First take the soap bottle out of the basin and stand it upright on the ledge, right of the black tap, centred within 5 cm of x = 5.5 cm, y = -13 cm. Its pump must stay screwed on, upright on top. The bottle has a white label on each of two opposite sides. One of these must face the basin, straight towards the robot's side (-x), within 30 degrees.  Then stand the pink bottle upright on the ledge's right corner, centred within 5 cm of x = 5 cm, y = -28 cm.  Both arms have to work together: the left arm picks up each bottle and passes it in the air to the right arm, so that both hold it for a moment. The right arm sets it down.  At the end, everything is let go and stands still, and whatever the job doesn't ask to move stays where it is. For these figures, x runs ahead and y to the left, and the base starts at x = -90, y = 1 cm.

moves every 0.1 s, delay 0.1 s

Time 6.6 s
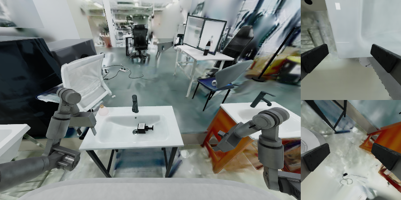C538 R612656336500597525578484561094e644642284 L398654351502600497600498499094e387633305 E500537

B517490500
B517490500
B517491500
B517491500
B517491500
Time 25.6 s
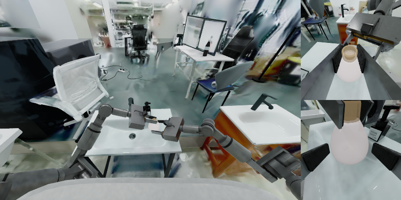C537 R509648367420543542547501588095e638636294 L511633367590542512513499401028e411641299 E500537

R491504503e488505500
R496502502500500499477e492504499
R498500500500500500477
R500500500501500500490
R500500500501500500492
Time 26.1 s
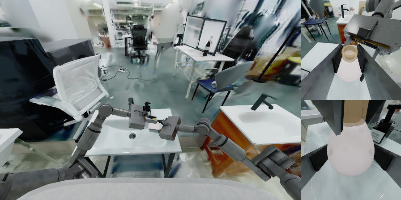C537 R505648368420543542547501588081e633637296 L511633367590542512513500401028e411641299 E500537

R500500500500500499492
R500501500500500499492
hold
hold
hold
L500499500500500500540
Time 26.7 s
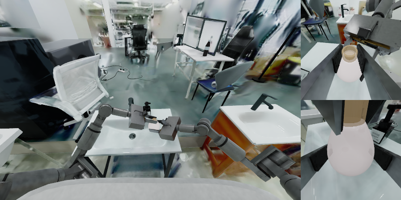C537 R505648368420543542547500588081e633638295 L511633367590542512513500401028e410641299 E500537

L500499500500500500540
L494497499501500500540
L488495498501500500528e478498505
R503500506 L477490495500500501516e469497506
R506500512501502500490 L467486493
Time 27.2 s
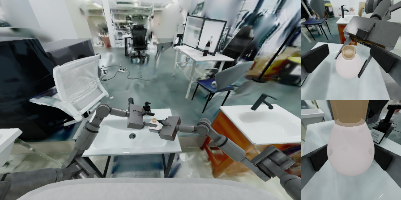C537 R505649369420543542547500588081e633637296 L507631366590542512513499401092e406641299 E500537

R512501526502505500490 L464483492
R517502538502506500490 L464483492
R522502549502507499490 L469486493
R525502556503508499490 L474488495
R526502557503509500490e489499507 L483492497
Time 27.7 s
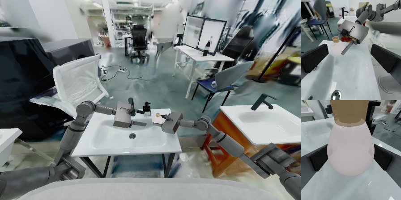C537 R514651387425542551555497583081e633636298 L491623362590542512513499401094e393640300 E500537

R525503556503509500490e486500506 L489495498
R520505549502508500490 L495498499
R518507542502506500490
R512508531501504500490
R508511522500503500490
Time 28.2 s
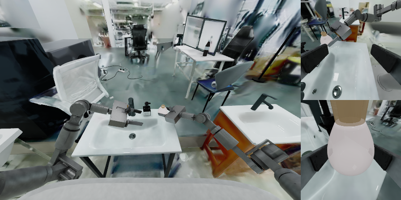C537 R526654413434540563566492574081e628634302 L487621361590542512513499401094e390639300 E500537

R503513512e487506498
R500514506e487509495
R499510503
R500510500
R500506500
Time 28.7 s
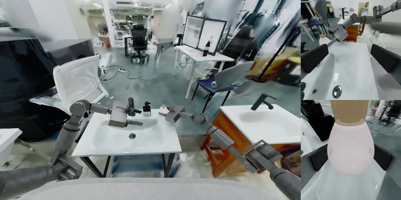C537 R528659419435540565568492573081e624635302 L487621361590542512513499401094e390639300 E500537

R499504500
R499502500
hold
hold
hold
R500501499500500500515
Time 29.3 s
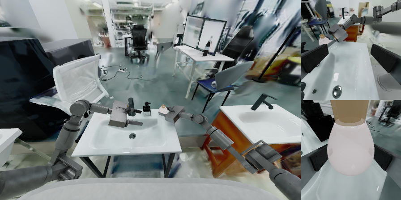C537 R528659419435539565568492573081e623636302 L487621361590542512513499401094e390639300 E500537

R501501499500500500515
R503499497500500500506
R504497496
R508494492
R513492488
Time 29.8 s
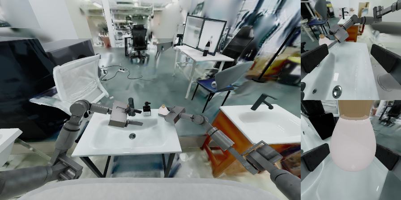C537 R528660417435540565567492573095e625636301 L487621361590542512513499401094e390639300 E500537

R518489484
R521486481
R523480479
R524476478e523501484
R523476481e520500485
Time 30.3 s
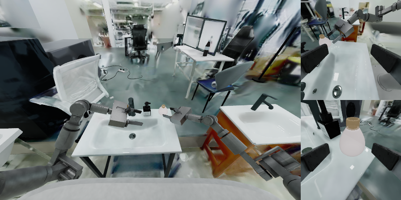C537 R538652407435540564567492573095e636636295 L487621361590542512513499401094e390639300 E500537

R520479483
R513485489
R508491493
R504496497
R502498499
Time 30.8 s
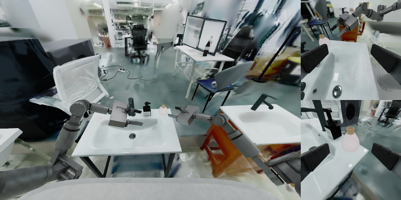C537 R545644401435540565568491573095e643636290 L487621361590542512513499401094e390639300 E500537

hold
hold
hold
hold
hold
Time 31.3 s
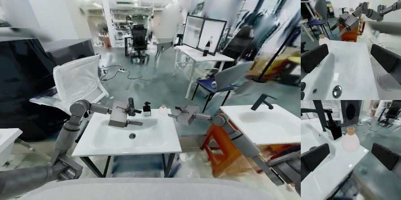C537 R545644401435540565567491573095e643636290 L487621361590542512513499401094e390639300 E500537

hold
hold
hold
hold
hold
